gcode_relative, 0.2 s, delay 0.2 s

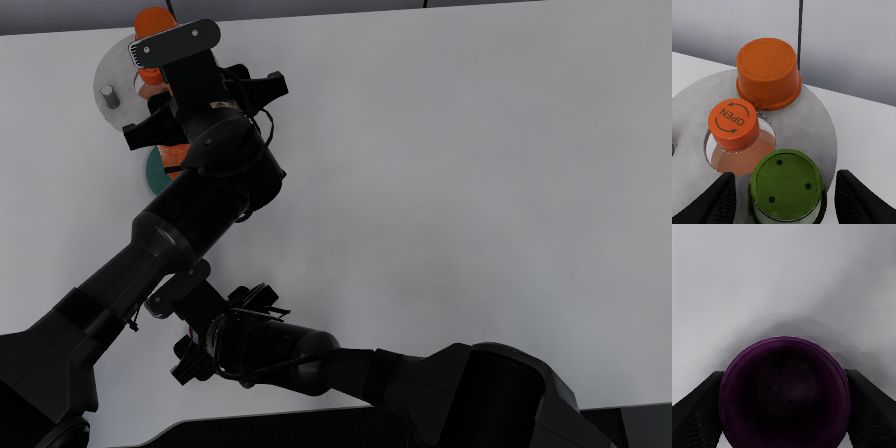R 270 131 28, 32 27 -91, 64 -77 0, 59. L 472 114 249, 74 25 -63, 32 -95 0, 52. Camera 31 2 947, 37 -3 -93, -8 -100 0

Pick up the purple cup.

T1 G91 G1 X10.2 Y-6.5 Z23.4 A6.1 B-0.4 C-2.7 S45.4
T2 G91 G1 X-10.7 Y-4.5 Z14.7 A-2.7 B1.8 C0.2 S52.1
